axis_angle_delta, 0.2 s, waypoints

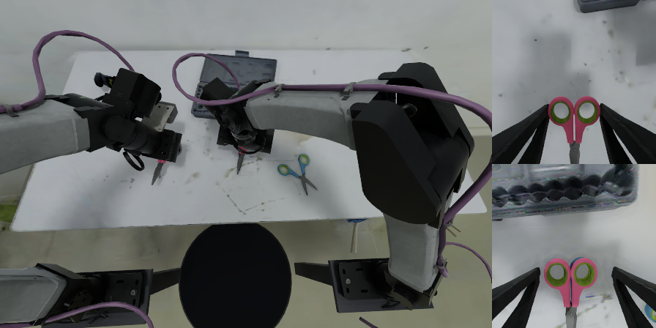R 360 -26 20, 32 -9 -94, -24 -97 2, 89. L 323 185 63, 32 -9 -94, -26 -97 0, 62. Camera 57 0 548, 40 -3 -92, -4 -100 2

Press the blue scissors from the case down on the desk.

right position: 0.3 0.2 1.4; rotation: 0.59 -0.69 0.42 0.4; gripper: 9.0
left position: 0.0 0.0 0.0; rotation: -0.17 -0.88 0.44 0.1; gripper: 2.1
